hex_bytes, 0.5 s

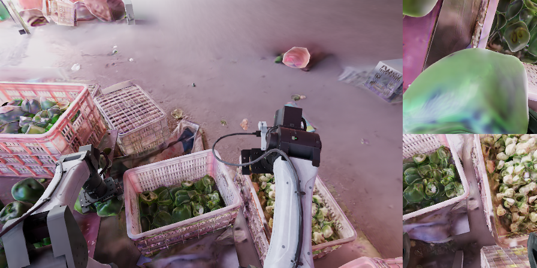R 184 493 356, 2 89 46, 100 -1 -2, 98. L -334 687 333, 0 100 2, 84 -1 54, 82. Camera 1168, 0 71 70, 100 0 0

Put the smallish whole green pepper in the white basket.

8008008008008008000008D1A9D93C805818A1D4EE
